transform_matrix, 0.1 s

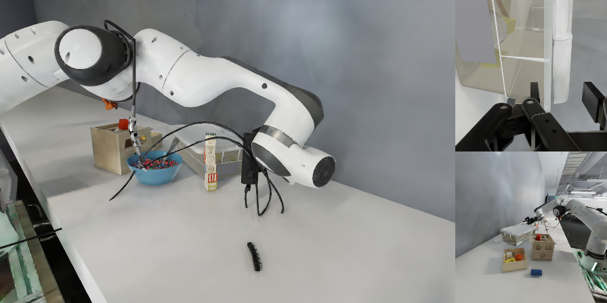R 672 -250 123, 41 90 -14, 6 12 99, 46. Camera 55 -740 356, 68 66 -32, 71 -71 6
matrix: -0.912 0.061 0.406 0.672 0.411 0.121 0.904 -0.250 0.006 0.991 -0.135 0.123; gripper: 0.046

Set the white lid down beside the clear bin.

gripper: 0.006
